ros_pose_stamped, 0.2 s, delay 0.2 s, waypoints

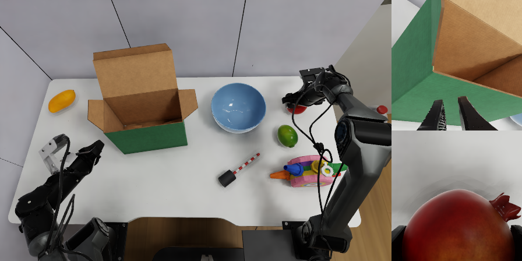R 468 -365 52, 27 3 -96, 11 -99 0, 77. L 237 296 237, 84 -26 -48, 16 -73 66, 13. Camera 1 -3 862, 41 3 -91, 0 -100 -4
right_pose: {position: {x: 0.4682, y: -0.3651, z: 0.0523}, orientation: {x: -0.989, y: -0.053, z: -0.135, w: 0.006}}
right_gripper: {position: 0.0768}
left_pose: {position: {x: 0.2365, y: 0.2962, z: 0.2371}, orientation: {x: 0.827, y: 0.239, z: 0.425, w: 0.279}}
left_gripper: {position: 0.0125}

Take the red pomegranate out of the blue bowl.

right_pose: {position: {x: 0.4674, y: -0.3661, z: 0.0490}, orientation: {x: -0.990, y: -0.050, z: -0.135, w: 0.005}}
right_gripper: {position: 0.0703}
left_pose: {position: {x: 0.2370, y: 0.2962, z: 0.2369}, orientation: {x: 0.827, y: 0.240, z: 0.425, w: 0.280}}
left_gripper: {position: 0.0117}
